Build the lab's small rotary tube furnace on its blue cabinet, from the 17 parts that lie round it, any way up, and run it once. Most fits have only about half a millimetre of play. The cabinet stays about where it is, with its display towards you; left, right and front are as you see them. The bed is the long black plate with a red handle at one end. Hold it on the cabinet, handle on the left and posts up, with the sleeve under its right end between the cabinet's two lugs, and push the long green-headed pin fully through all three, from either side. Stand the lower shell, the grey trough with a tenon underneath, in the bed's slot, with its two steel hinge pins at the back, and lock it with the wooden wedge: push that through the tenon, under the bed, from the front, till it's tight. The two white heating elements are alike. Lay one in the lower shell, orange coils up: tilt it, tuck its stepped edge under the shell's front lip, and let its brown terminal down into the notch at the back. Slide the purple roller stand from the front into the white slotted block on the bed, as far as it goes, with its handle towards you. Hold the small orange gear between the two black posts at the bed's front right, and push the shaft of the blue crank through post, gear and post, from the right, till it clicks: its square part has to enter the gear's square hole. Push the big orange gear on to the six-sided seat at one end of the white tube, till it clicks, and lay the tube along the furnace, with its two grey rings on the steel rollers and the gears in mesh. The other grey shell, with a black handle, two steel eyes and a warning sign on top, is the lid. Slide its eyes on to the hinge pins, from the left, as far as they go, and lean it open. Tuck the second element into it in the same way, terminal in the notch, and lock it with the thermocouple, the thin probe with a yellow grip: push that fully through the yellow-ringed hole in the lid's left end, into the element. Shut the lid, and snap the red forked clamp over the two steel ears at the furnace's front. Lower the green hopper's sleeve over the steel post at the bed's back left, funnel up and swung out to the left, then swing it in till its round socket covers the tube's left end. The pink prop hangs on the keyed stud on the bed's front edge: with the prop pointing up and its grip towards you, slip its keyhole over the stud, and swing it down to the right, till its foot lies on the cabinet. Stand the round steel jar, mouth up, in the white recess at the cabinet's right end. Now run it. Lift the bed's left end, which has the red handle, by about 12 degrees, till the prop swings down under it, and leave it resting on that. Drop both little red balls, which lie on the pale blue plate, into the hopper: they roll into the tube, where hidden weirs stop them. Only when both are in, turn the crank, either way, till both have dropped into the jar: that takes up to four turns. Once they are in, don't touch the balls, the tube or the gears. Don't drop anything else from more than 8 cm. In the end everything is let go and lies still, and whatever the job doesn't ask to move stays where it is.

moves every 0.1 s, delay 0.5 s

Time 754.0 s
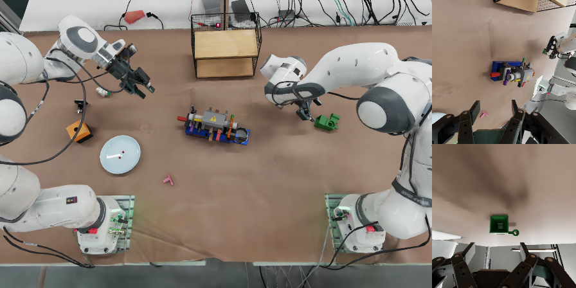C570 R614744372575556465543500590083e608623324 L431708380562569462575434501060e377598304

R496509501
R496506502
R497503503
R497500504
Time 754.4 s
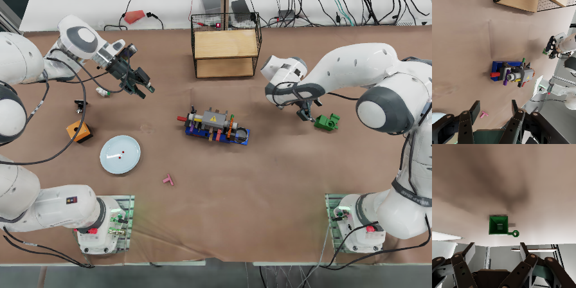C570 R615745371575556465543500590083e608624324 L431708380562569462575434501060e377598304

R499498503
R500497502
R501497500
R501497498
